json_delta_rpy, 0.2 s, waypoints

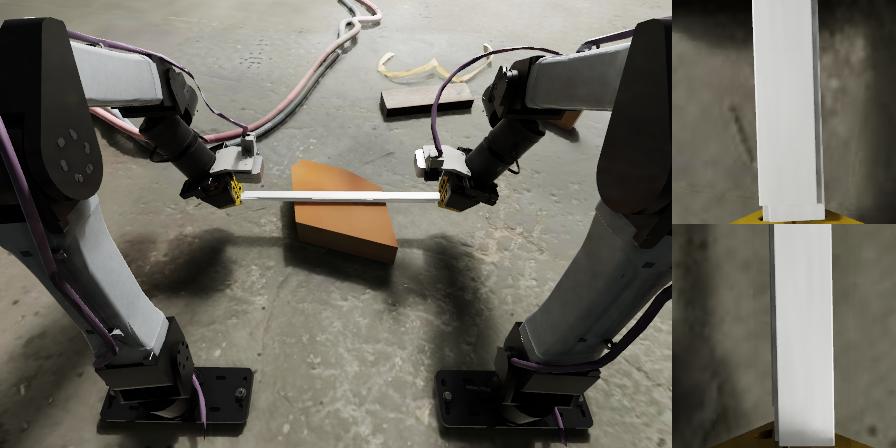R 307 -179 57, -3 40 -92, 100 1 -3, 0. L 312 196 55, -4 -40 -91, -100 1 4, 0. Camera -85 3 549, 57 2 -82, 2 -100 -1

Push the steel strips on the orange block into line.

{"right": {"position": {"x": 4.4, "y": 9.4, "z": 3.4}, "rotation": {"roll": 0.4, "pitch": -1.6, "yaw": -1.1}}, "left": {"position": {"x": 1.9, "y": -9.6, "z": 4.3}, "rotation": {"roll": -0.3, "pitch": -1.3, "yaw": 0.4}}}
